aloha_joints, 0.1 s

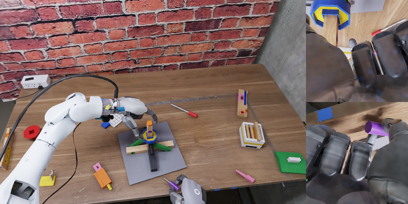R joints -82 -22 -55 -131 -34 -70 -43, 316 -60 19, 42 28 -86, -60 80 -3, 13, tips -52 -155 227, -52 -175 228, -26 -147 133, -5 -150 127, 11 -158 120. L joints 17 40 41 -82 18 -43 -41, 504 25 161, -18 -17 -97, 71 -70 -1, 73, tips -84 127 218, -84 214 217, -34 149 119, -14 153 120, 4 157 115. Camera 41 66 873, 64 -10 -76, -15 -99 0
[0.289, 0.695, 0.712, -1.422, 0.309, -0.751, -0.715, 0.78, -0.084, 0.127, 0.218, -0.084, 0.214, 0.217, -0.034, 0.149, 0.119, -0.014, 0.153, 0.120, 0.004, 0.157, 0.115, -1.436, -0.385, -0.956, -2.286, -0.593, -1.218, -0.752, 0.14, -0.052, -0.155, 0.227, -0.052, -0.175, 0.228, -0.026, -0.147, 0.133, -0.005, -0.150, 0.127, 0.011, -0.158, 0.120]

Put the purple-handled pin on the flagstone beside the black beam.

[0.289, 0.695, 0.712, -1.422, 0.309, -0.751, -0.715, 0.81, -0.084, 0.127, 0.218, -0.083, 0.213, 0.217, -0.034, 0.149, 0.120, -0.014, 0.153, 0.120, 0.004, 0.157, 0.115, -1.438, -0.389, -0.948, -2.275, -0.586, -1.205, -0.751, 0.00, -0.052, -0.155, 0.227, -0.052, -0.175, 0.228, -0.026, -0.147, 0.132, -0.005, -0.150, 0.127, 0.011, -0.158, 0.120]
